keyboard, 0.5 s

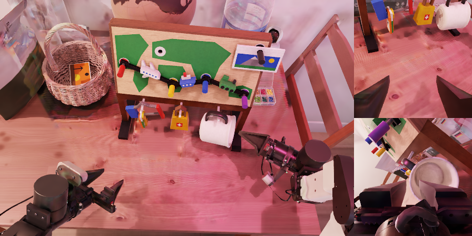R 205 716 388, -85 2 53, 31 83 46, 22. L -143 719 258, 55 51 66, 83 -22 -52, 64. Camera 849, 3 85 52, 100 -3 0

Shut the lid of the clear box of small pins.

R> d34 w20 k11 e11 j13 z2
